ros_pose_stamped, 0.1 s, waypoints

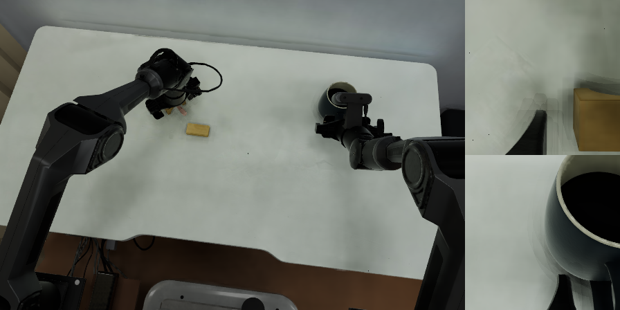R 474 -253 66, 67 4 -74, 6 -100 0, 56. L 492 176 23, 14 18 -97, 68 -73 -4, 85. Camera 81 -30 848, 33 4 -94, 12 -99 0
right_pose: {position: {x: 0.4744, y: -0.2529, z: 0.0662}, orientation: {x: -0.932, y: -0.029, z: -0.360, w: 0.011}}
right_gripper: {position: 0.0562}
left_pose: {position: {x: 0.4920, y: 0.1762, z: 0.0233}, orientation: {x: -0.926, y: -0.359, z: -0.098, w: 0.059}}
left_gripper: {position: 0.0852}

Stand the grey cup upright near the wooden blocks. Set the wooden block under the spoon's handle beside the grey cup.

right_pose: {position: {x: 0.4774, y: -0.2538, z: 0.0620}, orientation: {x: -0.931, y: -0.020, z: -0.364, w: 0.010}}
right_gripper: {position: 0.0529}
left_pose: {position: {x: 0.4963, y: 0.1765, z: 0.0202}, orientation: {x: -0.927, y: -0.355, z: -0.107, w: 0.051}}
left_gripper: {position: 0.0847}
